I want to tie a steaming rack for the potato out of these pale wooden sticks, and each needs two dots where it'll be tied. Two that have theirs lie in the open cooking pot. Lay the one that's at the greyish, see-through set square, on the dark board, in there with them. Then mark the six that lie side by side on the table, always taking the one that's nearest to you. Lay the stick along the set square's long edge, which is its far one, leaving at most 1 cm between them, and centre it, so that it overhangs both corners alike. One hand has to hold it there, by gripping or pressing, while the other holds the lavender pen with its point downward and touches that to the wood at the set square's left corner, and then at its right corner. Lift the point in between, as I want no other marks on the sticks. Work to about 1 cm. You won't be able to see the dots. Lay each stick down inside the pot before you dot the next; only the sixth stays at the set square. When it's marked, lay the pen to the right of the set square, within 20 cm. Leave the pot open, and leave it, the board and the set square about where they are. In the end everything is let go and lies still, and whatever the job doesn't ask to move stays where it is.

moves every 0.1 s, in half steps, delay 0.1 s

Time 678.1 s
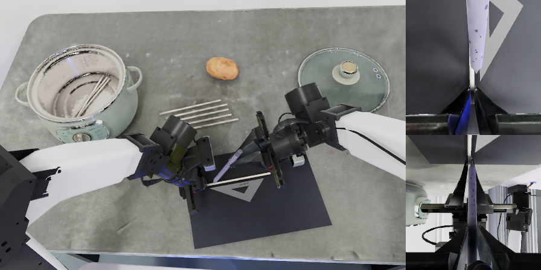C560 R504653323410541484517498401009 L490679319542591507516500401004

R494514502
R498514504
R500512506
R500510504
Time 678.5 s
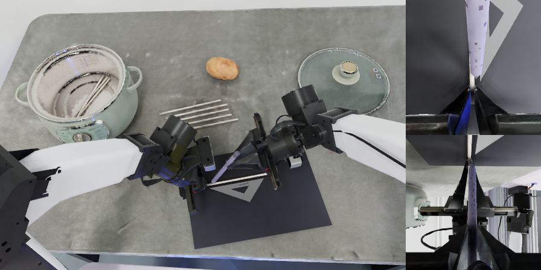C560 R503655323410541484517497401009 L490679319542591507516500401004

R500508504
R500506504
R500504504
R500504504
R500506504
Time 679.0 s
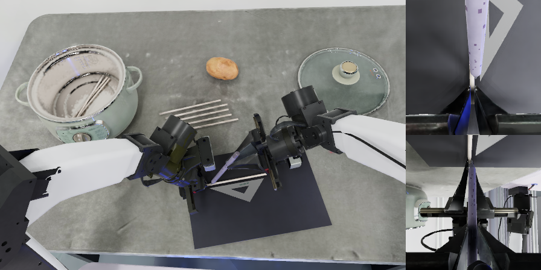C560 R503655323410542484516498401009 L490679319542591507516500401004

R500504504
hold
hold
hold
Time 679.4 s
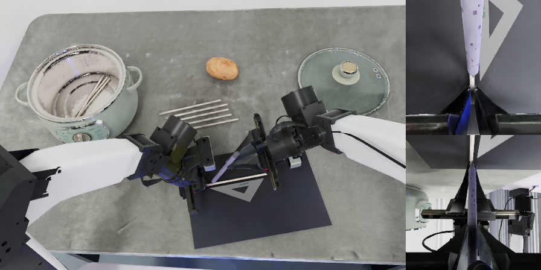C560 R503656323411542485516498401009 L490679319542591507516500401004

hold
hold
R500500502
hold
hold
R500500502
R500502502
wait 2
R500502500
hold
R500504500
R500504500
R500504500
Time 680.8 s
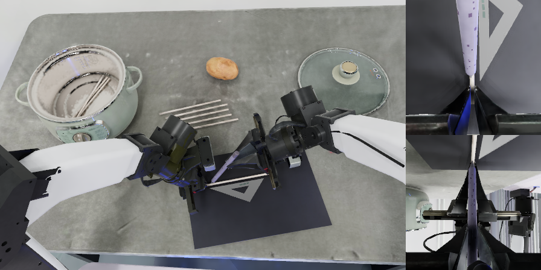C560 R503656324411542485516498401009 L490679319542591507516500401004

R500504498
R500504498
R500504498
hold
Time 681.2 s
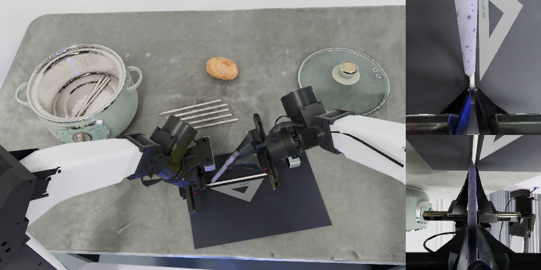C560 R503656324411542485516499401009 L490679319542591507516500401004

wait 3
R502494498
R502484498
R506476502
R512470503
R539474509
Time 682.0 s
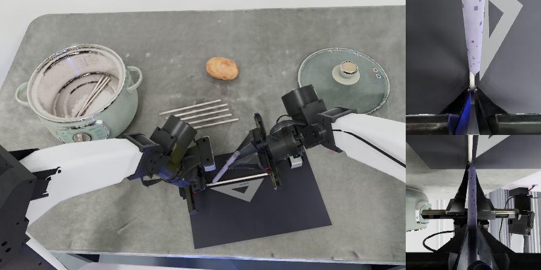C560 R504654323411543485515496401009 L490679319542591506516500401004

R563482511
R561486508
R563490506
R565490505502494504491
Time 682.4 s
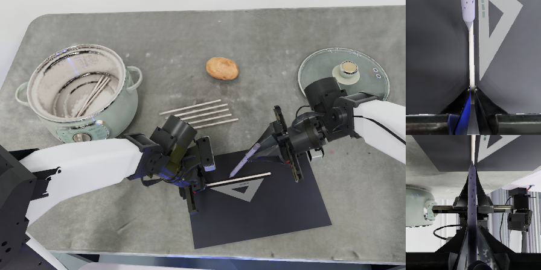C560 R516652326411543486515497401009 L490679319542591506516500401004

R569492507
R542492501
R534494500
R534494504
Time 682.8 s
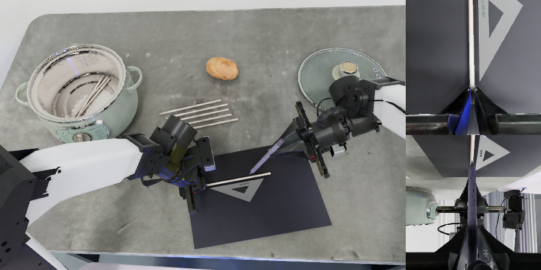C560 R526652327411543484516497401009 L490679319542591506516500401004

R536496503
R528496502
R522496502
R514496501
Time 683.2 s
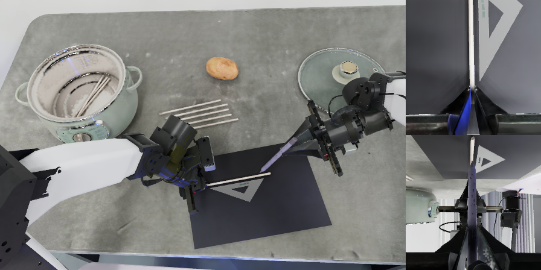C560 R533653328411542485516498401009 L490679319542591506516500401004

R510502499
R508506501
R508508501
R506504502
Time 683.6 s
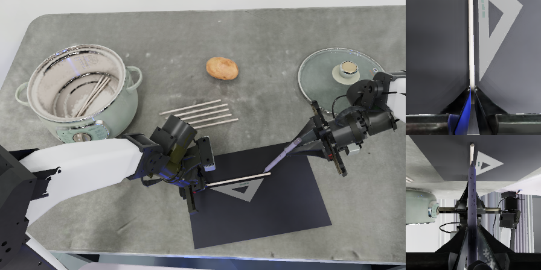C560 R534654329411542484516498401009 L490679319542591506516500401004

R504502500
R502504500
hold
R500504500
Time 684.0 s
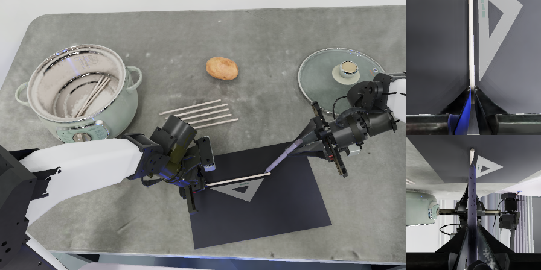C560 R535655329411542484516498401009 L490679319542591506516500401004

hold
hold
hold
hold
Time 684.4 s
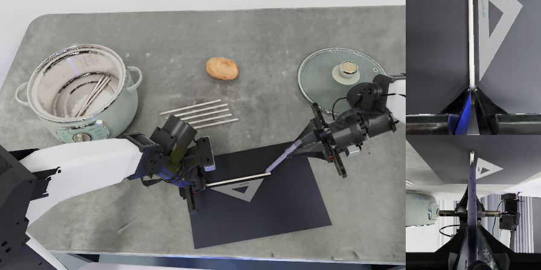C560 R535656328411542484517498401009 L490679319542591506516500401004

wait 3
R500500500
hold
R500502500
hold
hold
R500504500
R500504500
hold
R500502502
R500504500
hold
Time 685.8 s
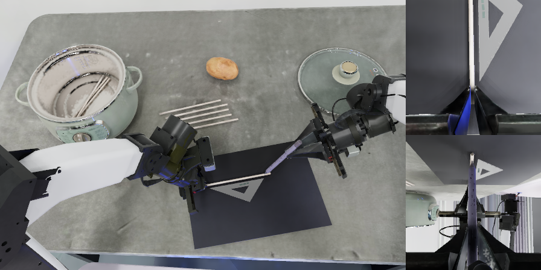C560 R535656329410542484516498401009 L490679319542591506516500401004

R500504500
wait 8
R502494500
R502484500
R510472501
R518462503
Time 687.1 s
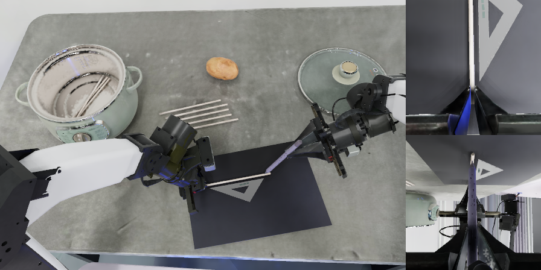C560 R535655329411543484517499401009 L490679319542591506516500401004

R532456502 L500490500
R540456499 L500480500
R534468498 L486458503500498500497
R524482496 L476440508504494498497
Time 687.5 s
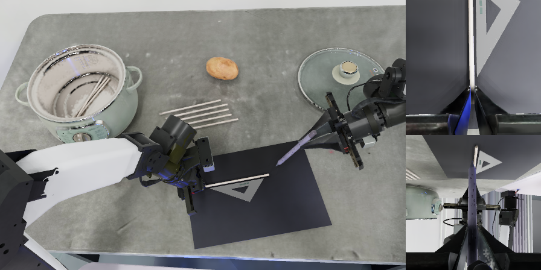C560 R542649330411543485516500401009 L488677318539592505517498401004

R510488495 L469430516504492496497
R502490496 L463432519504492496497
R498492498 L461432519502494496497
R498492498 L459434519502488496497
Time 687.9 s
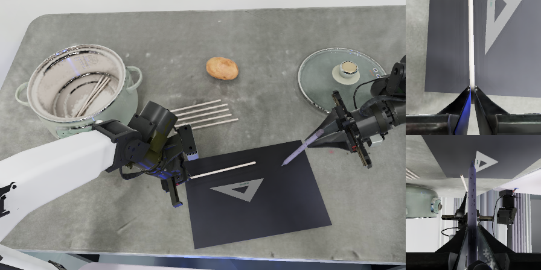C560 R544648330411543485517499401009 L479666321538592508524499403004

R498492498 L457436521502482494497
R498492498 L458440523504478494497
R498494500 L458440527504480496497
R498496500 L456440529502480496497
